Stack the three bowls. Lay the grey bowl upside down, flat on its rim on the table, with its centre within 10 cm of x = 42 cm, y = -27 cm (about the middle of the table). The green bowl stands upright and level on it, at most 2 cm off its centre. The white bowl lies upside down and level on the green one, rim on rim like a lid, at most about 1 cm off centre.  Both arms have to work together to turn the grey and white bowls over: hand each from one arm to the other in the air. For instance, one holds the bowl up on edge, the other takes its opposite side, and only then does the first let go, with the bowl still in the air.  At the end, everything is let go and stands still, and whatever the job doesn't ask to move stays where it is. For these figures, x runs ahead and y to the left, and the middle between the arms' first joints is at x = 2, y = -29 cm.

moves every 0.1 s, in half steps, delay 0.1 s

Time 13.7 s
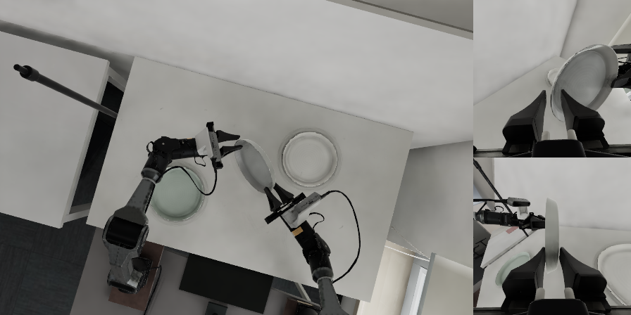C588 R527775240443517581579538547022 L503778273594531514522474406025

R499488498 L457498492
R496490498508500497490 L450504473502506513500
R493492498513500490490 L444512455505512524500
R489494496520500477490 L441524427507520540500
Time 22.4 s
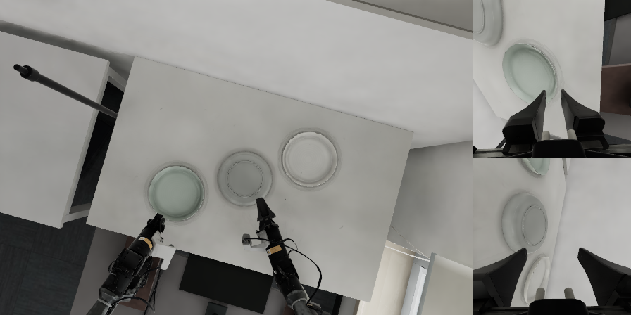C588 R520788226472537588490407536088 L440800210516593534461538416025

R608522542448526491500
R609534533443526490500
R608552522436524491500
R607568513430522490500
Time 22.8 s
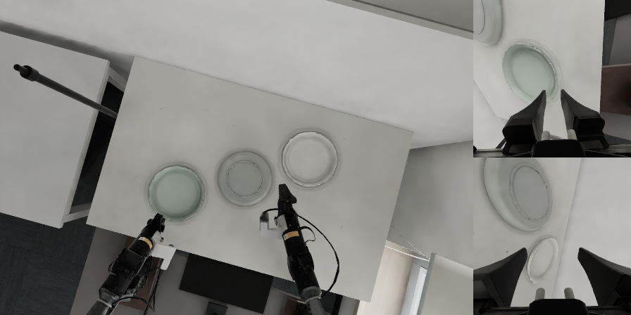C588 R538786235488560579495420560088 L440800210516593534461538416025

R597582500427522492500
R590584490430520493500
R577574480439518495500
R565564474446514498500
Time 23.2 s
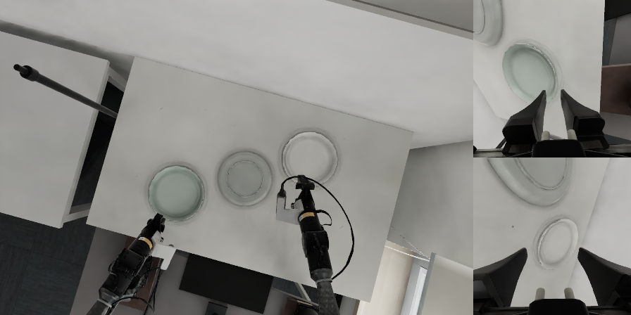C588 R553794238498582557500443582088 L440800210516593534461538416025

R547550470457512499500
R535540469464508499500
R520532473474504499500
R513528473480502500500
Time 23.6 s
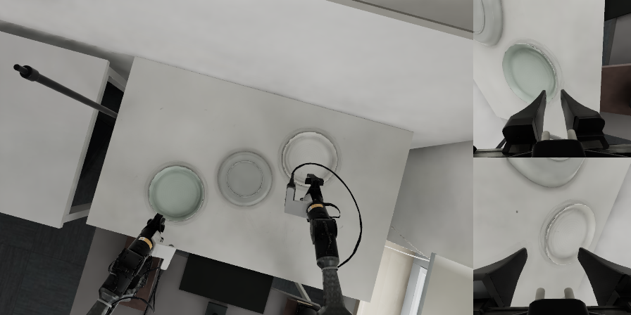C588 R560798238502590544505456590088 L440800210516593534461538416025

R508526474483502500500
R507524475483502500500
R507524475483502500500
R507524475483502500500
R506520478486502501500
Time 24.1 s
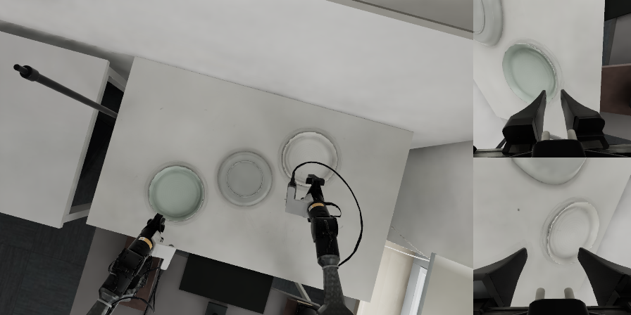C588 R561799237502591541505459591088 L440800210516593534461538416025

R504512485490502500500
R501506492
R500504497
hold
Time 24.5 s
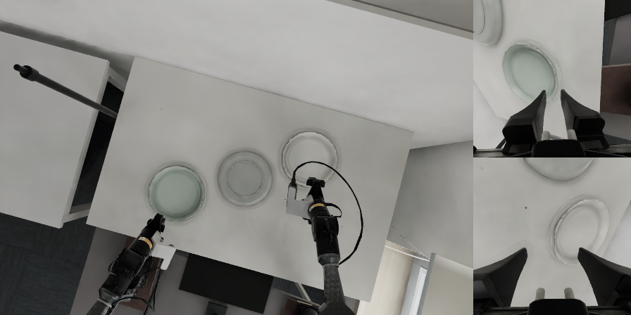C588 R561801235502593537506463593088 L440800210516593534461538416025

hold
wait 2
R500500500500498500460 L501516502
R500500500500498500460 L502532506
R500500500500498500460 L503544510
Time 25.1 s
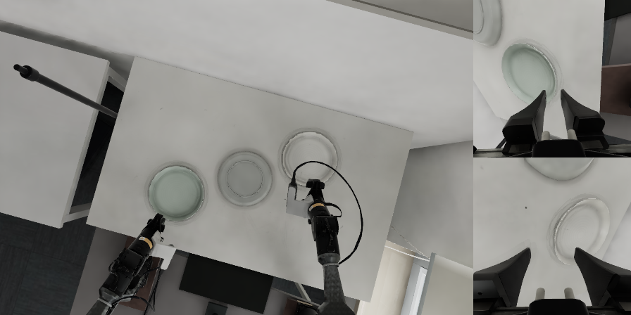C588 R561801235503593536506464593066 L440801210516593534461537416025

R500500500500500500471 L505546514
R500500500500500500484 L506540515
R500500500500500500494 L506536515
L506528515
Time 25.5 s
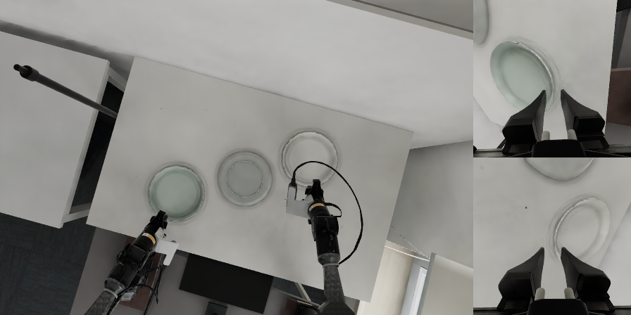C588 R561801235503593536506464593027 L440809212515593533461537416025

L505522514
L504516509
L503510508
L501506504
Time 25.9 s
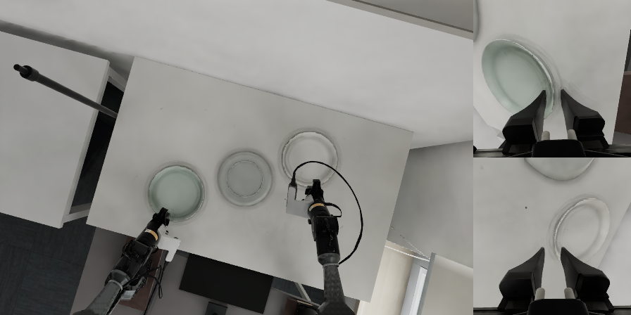C588 R561801235503593536506464593027 L441813213515593533461536416025

hold
hold
hold
hold
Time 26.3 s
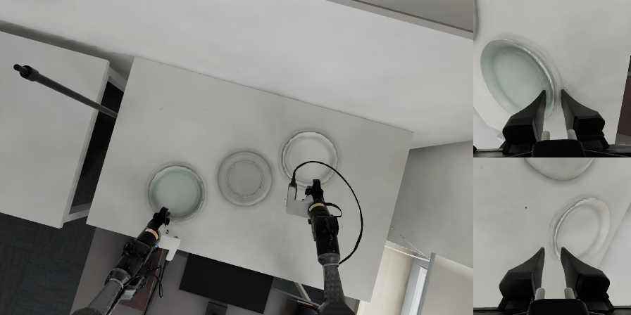C588 R561801235503593536506464593027 L441814213515593533461536416025

L500498500502502499475
L500498500502502499475
L500498500502502499488
hold
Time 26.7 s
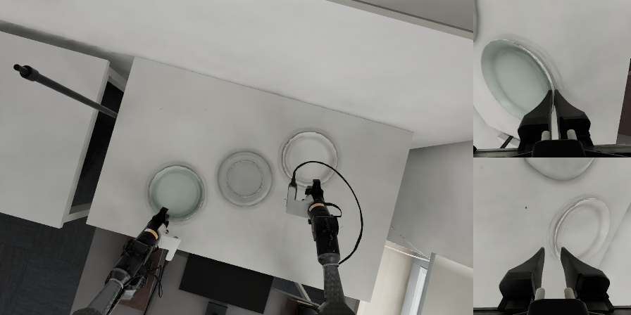C588 R561801235503593536506464593027 L441814214516593533460537416003

L501486502
L501474502
L512448509498502501498
L522426519500506500498
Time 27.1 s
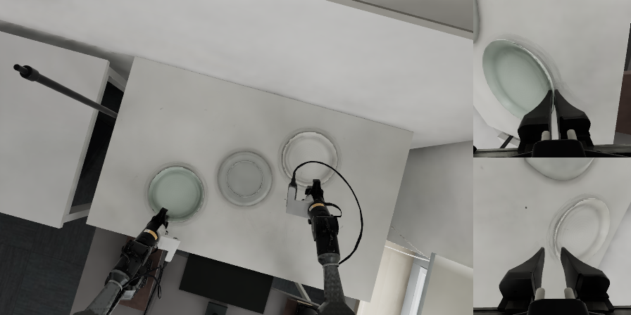C588 R561801235503593536506464593027 L441813213516593533460537416003

L561416545503518500498
L594416562504532499498
L623434571504540499498
L634452570504542499498
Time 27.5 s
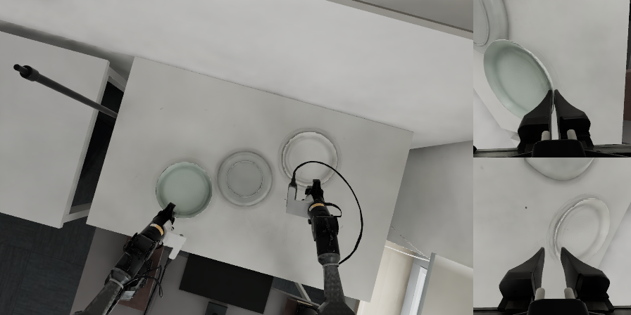C588 R561801235503593536506464593027 L450802219518594530451535420003

L644472560503542498498
L649480553503542498498
L643488541504538495498
L631490532505534494498
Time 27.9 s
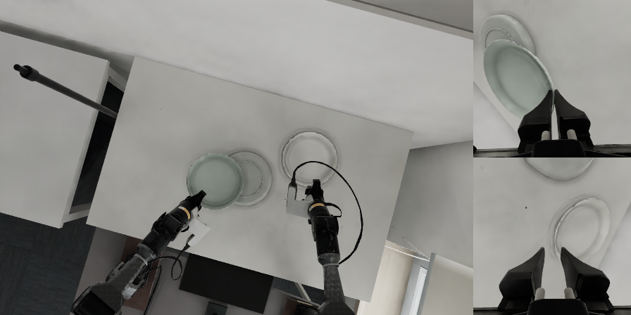C588 R561801235503593536506464593027 L471800229523594524433533433003

L606496521505526494498
L586498516505522494498
L556496511507512492498
L534496509508506491498
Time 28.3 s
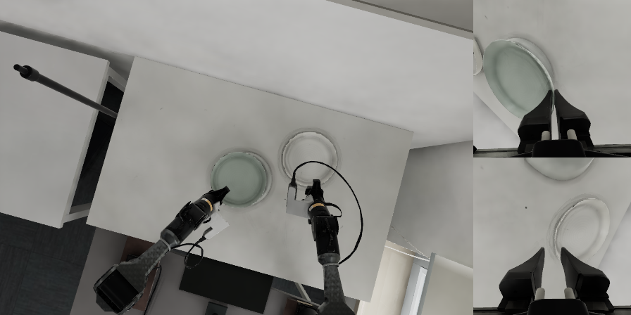C588 R561801235503593536506464593027 L486805232526595519425532443003

L518490504505504494498
L512486499504504495498
L508482497
L508482497
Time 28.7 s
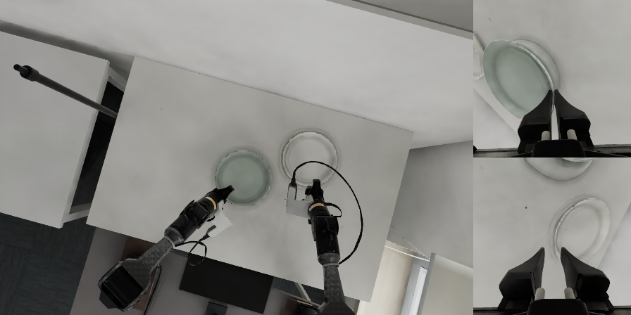C588 R561801235503593536506464593027 L489806233528594520424534444003

L508482497
L506482498
L506484498
L505484496
L503486498
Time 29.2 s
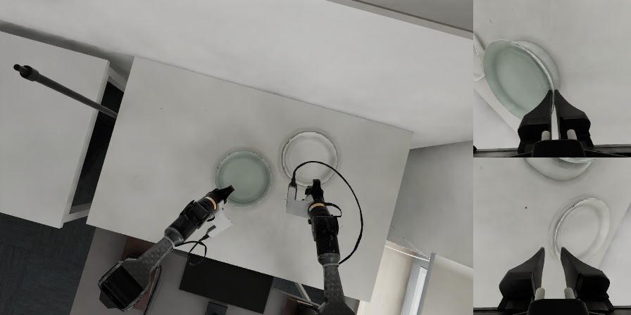C588 R561801235503593536506464593027 L489806233528594520424535445003

L503486500
L502488503
L502492503
L504492505
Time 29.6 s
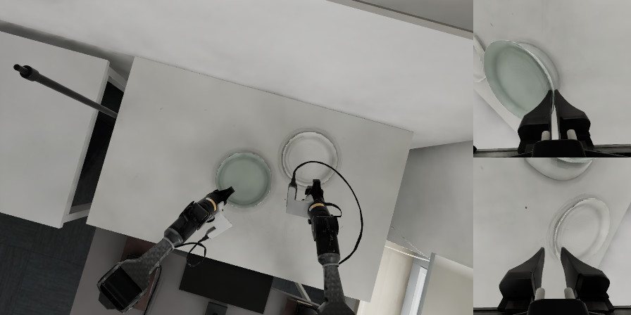C588 R561801235503593536506464593027 L489805232528594519423534446003

L504496505
L502498503
L502498503
L502498503
L502498503
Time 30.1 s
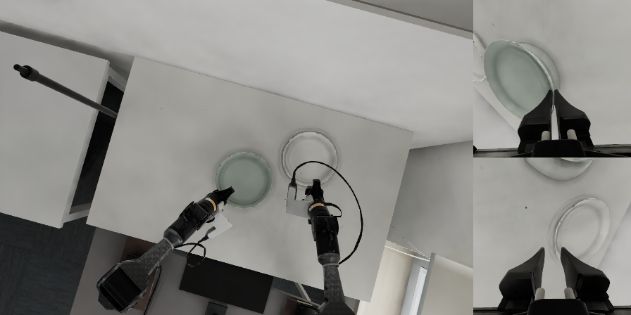C588 R561801235503593536506464593027 L489805232528594520423535446003

L502498503
L502498503
L502498503
hold
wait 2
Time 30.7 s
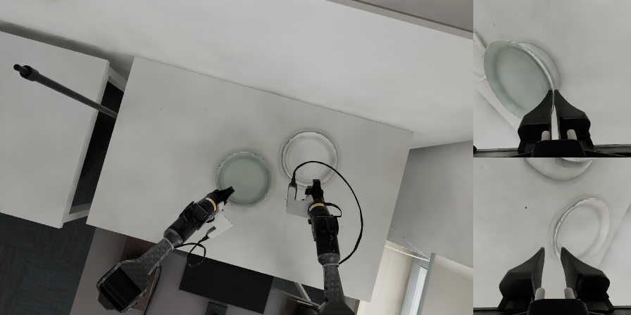C588 R561801235503593536506464593027 L489805232529594520424535445003

hold
L504508502
L507516502
L506522501
L504528499
L500530497
L496530495
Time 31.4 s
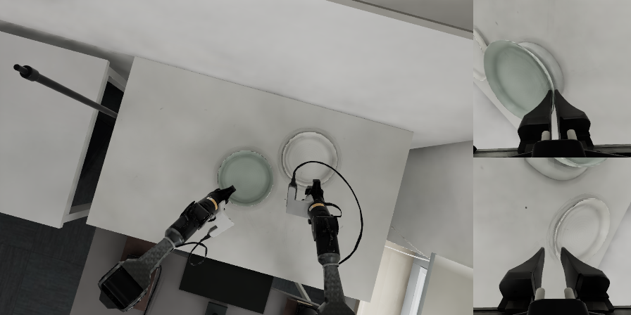C588 R561801235503593536506464593027 L491806233530593522425537446003

L495526494
L495522494
L494520492
L494520492
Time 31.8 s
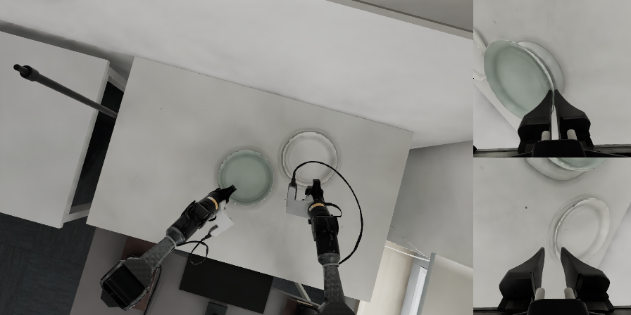C588 R561801235503593536506464593027 L491807234531593522425538445003

L492520493
L492518493
L491518492
L491516492
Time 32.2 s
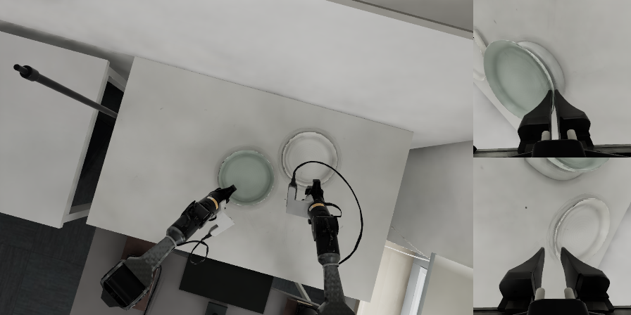C588 R561801235503593536506464593027 L491807234531592523425539446003

L491514492
L493514490495500504498
L493512490
L492512493
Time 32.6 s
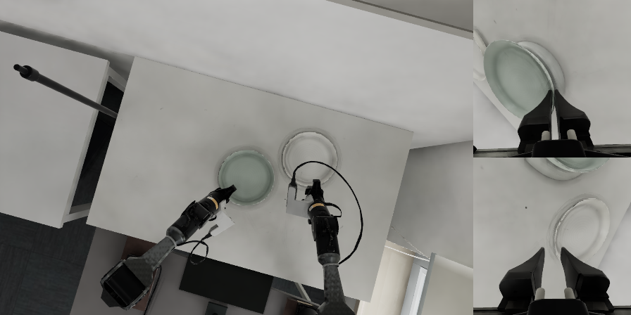C588 R561801235503593536506464593027 L491808234531592523425539446003

L492510493
L492510493
L492508493
L494508492
L495508494
L495506496
L496506495
R502514513 L496506495498500501524
R506528525503500500500 L496506495498500501524
R507538530 L491484494498500501516
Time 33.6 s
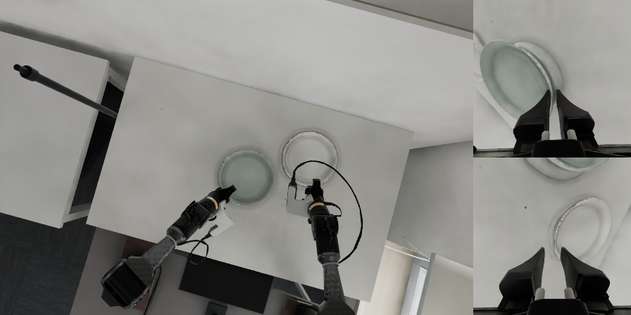C588 R561803235503593536506464593027 L490809233530593521425537446016

R504538529 L492454496
R502528526 L487436492
R500520523 L484422492
R499512518 L495430504508498494500
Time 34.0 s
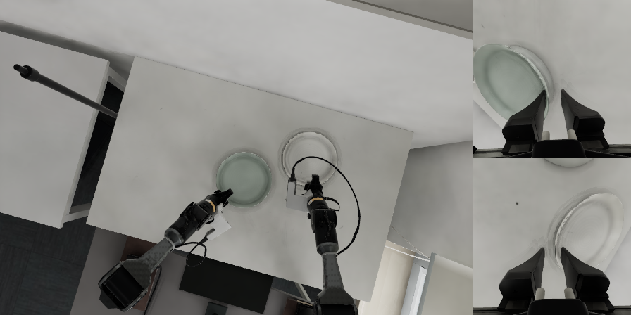C588 R562810238503594535505465594027 L487808229527595516423531444025

R499508516 L504444515511498492500
R498502514 L510458520511498492500
R498496511 L513462520513498490500
R498492511 L513462520513498490500
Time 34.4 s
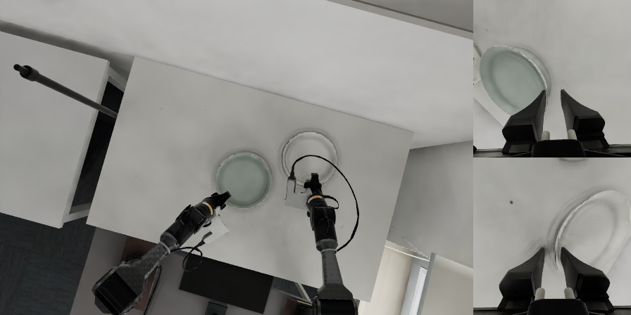C588 R562812239503594535505465594027 L486804227526595516423530444025

R497492510 L513462520513498490500
R499492508 L512468519510498493500
R499492508 L512478516508498494500
R498494507 L510484513505500494500
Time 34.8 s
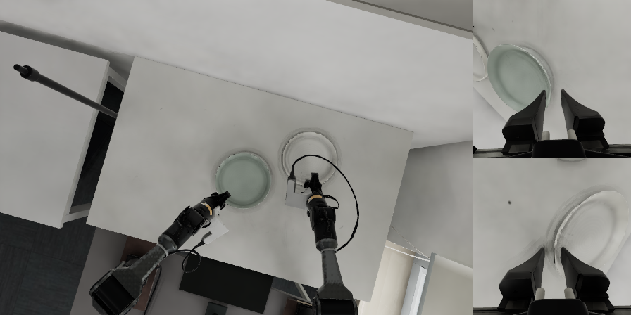C588 R562812239503593536505464593027 L486801229528594519423533445025

R499494506 L509490508
R500496503 L506494505
R500496503 L505498504
hold
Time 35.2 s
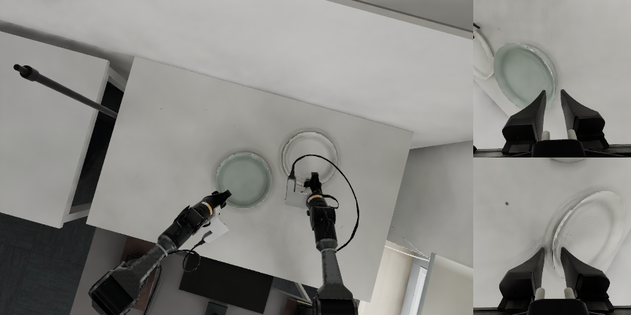C588 R562812240503593537506463593027 L487800230529593521424536446025

hold
hold
hold
R500498500500500500474 L501496504507502500530
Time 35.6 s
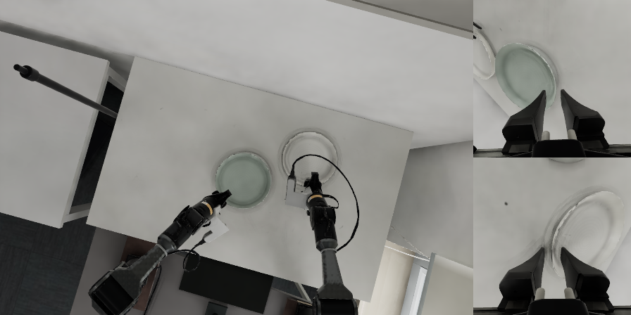C588 R562812240503593537506463593027 L487800230530593521424536446025

R500500500500500500474 L500490510514506499530
R500500500500500500488 L503476518530512497517
L504470519542520496500
R500486497 L515456516551528492500
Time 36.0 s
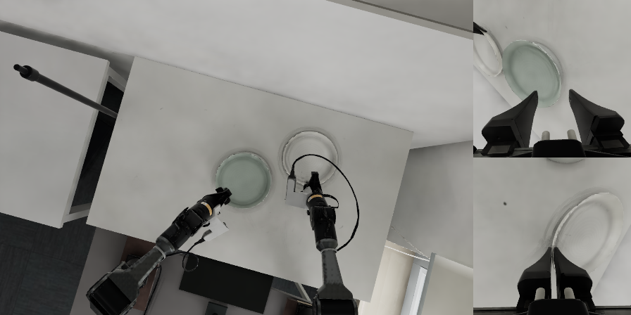C588 R562811241503593537505463593002 L488797233533590528423543452054

R500470497 L524444512557536490500
R499442498505496496499 L536434498560542483500
R497416502511492492499 L543428488560546480500
R489418508525480484499 L549424479559550479500
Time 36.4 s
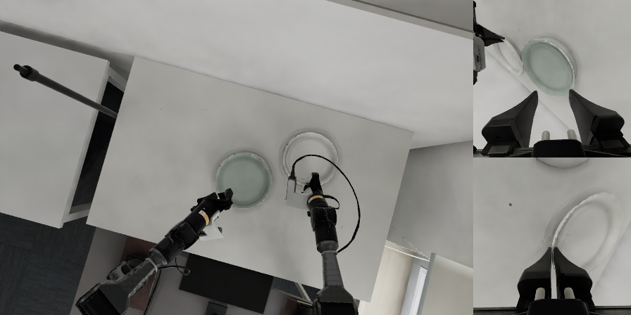C588 R562809240502593536505464593002 L490790235543579544421556477054

R481432512537470475499 L555420474558552477500
R466452508543460473499 L552422476552548476500
R472472509533470481499 L542442479537540480500
R464470509534468482499 L544440472534544479500
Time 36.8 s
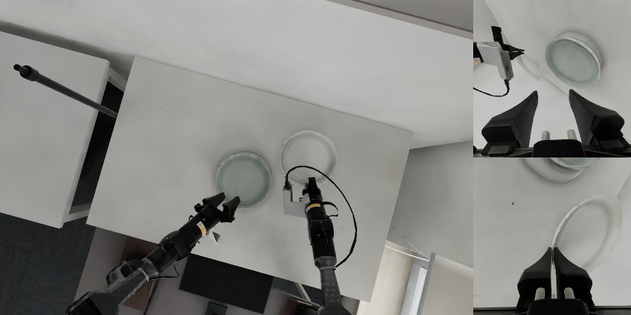C588 R560798239505586551488449585002 L497778232564557552427566518054

R456466508540464483499 L541438472538552477500
R445462506545456484499 L541434475541560475500
R441462504550452487499 L521448492536560478500
R438462501550450490499 L505466506530560483500
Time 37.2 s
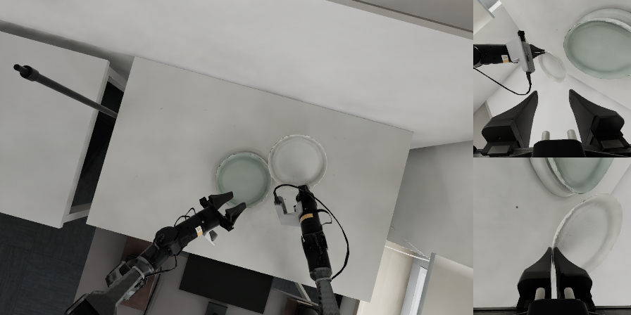C588 R554796238502575566468438572002 L502769232582538543443566550054

R445468496550448493499 L482494513517556490500
R448472494548450497499 L470506513507552492500
R459478488544454505499 L470516503496542495500
R466482485541458512499 L474520499490534497500
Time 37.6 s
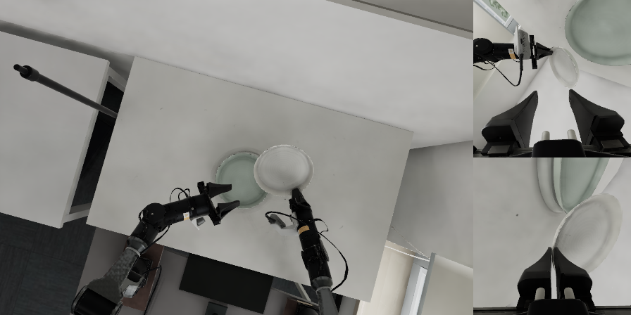C588 R548794235486560579450427547002 L499767236593530522464560571054

R471482481536462518499 L496516498490520497500
R468486477531466522499 L513510498489510496500
R469486475524472522499 L517504500491502494500
R470486477521476522499 L514500499491500494500
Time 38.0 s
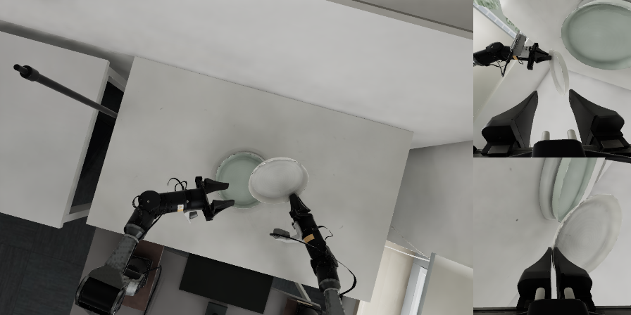C588 R546793231468546583447419525002 L497770236594531511471560575054

R475484483516482518499 L512498499491500494500
R478486487515486516499 L508498501491498494500
R481488494511492514499 L508498501491498494500
R484488499510494513499 L507500500491498494500
